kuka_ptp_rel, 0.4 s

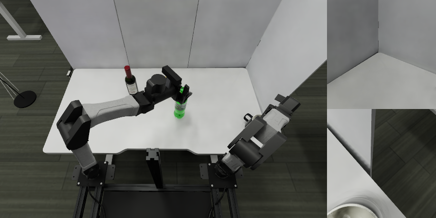R joints -50 79 46 -20 0 -9, 199 -552 84, 39 -46 -80, -68 -73 9, 48. L joints -53 101 73 17 1 0, 325 -136 233, 58 -79 -19, -81 -59 1, 74. Camera -182 -47 876, 53 1 -85, 0 -100 -2

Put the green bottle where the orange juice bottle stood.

R: PTP_REL {A1 0.05, A2 -0.15, A3 -0.30, A4 0.20, A5 -0.03, A6 0.16}
R: GRIP(47.7)
L: GRIP(74.0)
